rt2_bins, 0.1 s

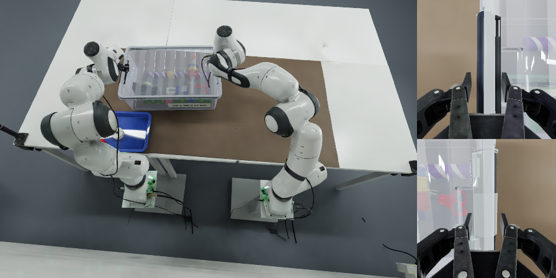R 631 -12 174, 21 4 -98, 9 -100 -2, 44. L 575 552 179, 43 4 -90, 10 -100 0, 44. Camera -240 -4 1171, 39 2 -92, 7 -100 1

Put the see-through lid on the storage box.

0 128 128 128 128 128 128 128 128 128 128 128 128 128 128
